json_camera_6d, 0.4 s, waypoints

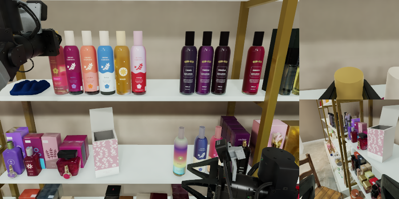R 99 186 483, -94 -11 32, 33 -20 92, 73. L -283 -180 587, 9 -42 90, 100 2 -9, 25. Camera 498, 0 -95 -32
{"right": {"position": [0.099, 0.186, 0.483], "rotation": [0.034, -0.974, -0.222, 0.334, -0.198, 0.921], "gripper": 0.073}, "left": {"position": [-0.283, -0.180, 0.587], "rotation": [-0.020, -0.905, -0.425, 0.996, 0.020, -0.088], "gripper": 0.025}}

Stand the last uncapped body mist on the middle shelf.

{"right": {"position": [0.096, 0.182, 0.480], "rotation": [0.039, -0.971, -0.237, 0.322, -0.212, 0.923], "gripper": 0.074}, "left": {"position": [-0.282, -0.180, 0.589], "rotation": [-0.019, -0.902, -0.432, 0.997, 0.017, -0.078], "gripper": 0.000}}
